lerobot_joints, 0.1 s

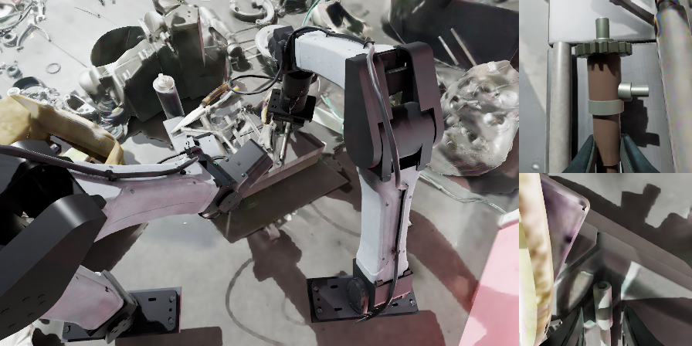R joints 15 126 95 -59 0 32, 400 -124 117, -1 0 -100, -29 -96 0, 26. L joints -49 97 45 -25 -35 -65, 268 69 121, 55 23 -80, 36 -93 -2, 17. Camera -8 -5 728, 42 -6 -91, -7 -100 3
{"right_j1.pos": 14.6, "right_j2.pos": 126.2, "right_j3.pos": 94.7, "right_j4.pos": -59.1, "right_j5.pos": -0.2, "right_j6.pos": 32.0, "right_grip.pos": 27, "left_j1.pos": -49.1, "left_j2.pos": 96.8, "left_j3.pos": 44.7, "left_j4.pos": -24.8, "left_j5.pos": -34.6, "left_j6.pos": -65.4, "left_grip.pos": 17}

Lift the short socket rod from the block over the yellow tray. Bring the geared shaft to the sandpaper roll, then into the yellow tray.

{"right_j1.pos": 14.6, "right_j2.pos": 126.7, "right_j3.pos": 93.9, "right_j4.pos": -58.0, "right_j5.pos": -0.1, "right_j6.pos": 31.1, "right_grip.pos": 26, "left_j1.pos": -49.1, "left_j2.pos": 96.8, "left_j3.pos": 44.7, "left_j4.pos": -24.8, "left_j5.pos": -34.6, "left_j6.pos": -65.4, "left_grip.pos": 0}
